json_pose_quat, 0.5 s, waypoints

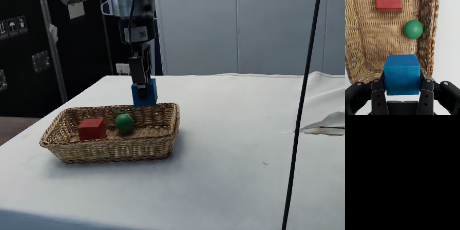R 565 21 119, -1 0 -100, 21 -98 0, 51. Camera 244 770 388, 31 -87 -38, -95 -29 -9
{"arm": {"position": [0.565, 0.021, 0.119], "rotation": [0.001, -0.995, -0.104, 0.004], "gripper": 0.051}}

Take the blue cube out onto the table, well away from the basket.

{"arm": {"position": [0.601, -0.152, 0.118], "gripper": 0.011}}
